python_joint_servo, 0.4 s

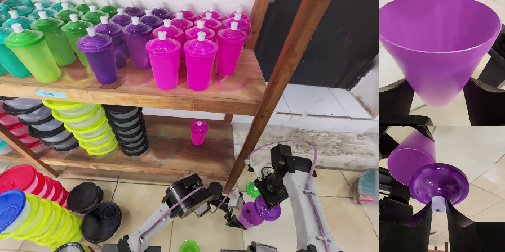R joints -10 74 69 -83 0 -38, 170 -283 168, 2 -1 -100, 48 -88 2, 21. L joints -54 142 58 81 61 0, 156 -235 7, -43 -90 -2, -90 43 3, 71. Camera -55 33 849, 66 0 -75, 4 -100 3
right.servo_j([-0.170, 1.293, 1.202, -1.452, 0.006, -0.671])
right.gripper.move(0.021)
left.servo_j([-0.939, 2.475, 1.012, 1.418, 1.071, 0.003])
left.gripper.move(0.071)

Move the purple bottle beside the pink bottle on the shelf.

right.servo_j([-0.019, 1.190, 1.082, -1.440, 0.000, -0.485])
right.gripper.move(0.000)
left.servo_j([-0.937, 2.464, 1.018, 1.411, 1.098, 0.006])
left.gripper.move(0.030)
